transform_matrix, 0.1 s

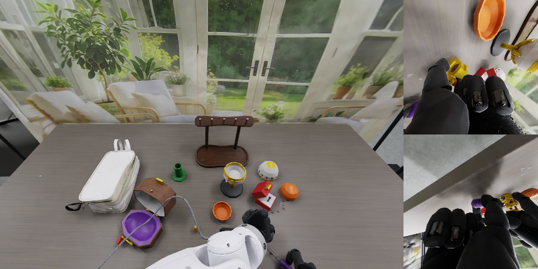R 280 -237 20, 57 46 -68, -63 78 -1, 14, tips -12 -138 203, -2 -153 194, -10 -118 108, 4 -115 107, 15 -113 96. L 359 -163 17, 10 9 -99, 69 -72 0, 27, tips -15 138 198, -4 162 186, -8 128 111, 4 125 96, 20 119 86. Camera 167 -8 616, 73 1 -68, 2 -100 0
right matrix: -0.525 -0.630 0.572 0.280 -0.432 0.776 0.459 -0.237 -0.733 -0.006 -0.680 0.020; gripper: 0.014; thumb: -0.012 -0.138 0.203; index: -0.002 -0.153 0.194; middle: -0.010 -0.118 0.108; ring: 0.004 -0.115 0.107; little: 0.015 -0.113 0.096
left matrix: 0.717 0.690 0.097 0.359 0.684 -0.724 0.090 -0.163 0.133 0.002 -0.991 0.017; gripper: 0.027; thumb: -0.015 0.138 0.198; index: -0.004 0.162 0.186; middle: -0.008 0.128 0.111; ring: 0.004 0.125 0.096; little: 0.020 0.119 0.086

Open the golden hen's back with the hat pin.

right matrix: -0.528 -0.630 0.570 0.284 -0.431 0.777 0.459 -0.232 -0.732 -0.004 -0.681 0.019; gripper: 0.000; thumb: -0.012 -0.139 0.203
left matrix: 0.718 0.689 0.099 0.359 0.683 -0.725 0.091 -0.162 0.134 0.002 -0.991 0.017; gripper: 0.000
